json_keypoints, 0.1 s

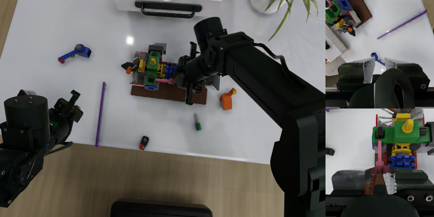R 449 -4 141, 0 51 -86, 100 -6 -3, 12. L 322 239 214, 56 -3 -83, -68 55 -48, 21. Camera 207 12 773, 24 2 -97, 7 -100 0
{"right": {"points": [449.2, -65.3, 244.6, 433.5, -3.4, 141.7, 465.1, -5.2, 140.7]}, "left": {"points": [254.3, 243.0, 313.4, 307.9, 250.5, 204.4, 335.8, 227.7, 224.2]}}

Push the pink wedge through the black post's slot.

{"right": {"points": [449.8, -60.4, 244.6, 439.8, 0.9, 141.5, 459.8, -0.1, 140.9]}, "left": {"points": [254.4, 243.0, 313.6, 307.5, 250.7, 204.2, 336.1, 227.4, 224.5]}}
